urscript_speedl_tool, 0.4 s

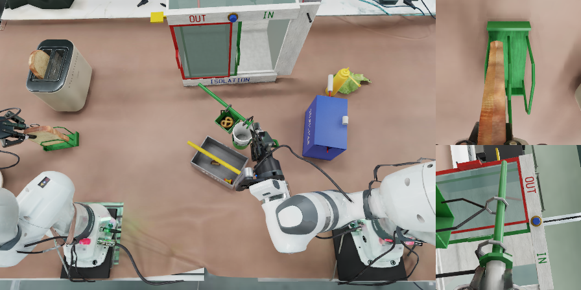R 105 728 308, -20 5 98, 17 -98 8, 18. L -699 884 361, 56 82 11, -19 0 98, 19. Camera 1037, -1 94 33, 100 1 0

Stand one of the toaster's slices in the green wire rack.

speedl(in_tool([0.000, 0.000, 0.000, 0.00, 0.00, 0.00]), a=5) # right
rq_move(254) # right
speedl(in_tool([0.005, 0.000, 0.038, 0.00, 0.00, 0.00]), a=5) # left
rq_move(199) # left
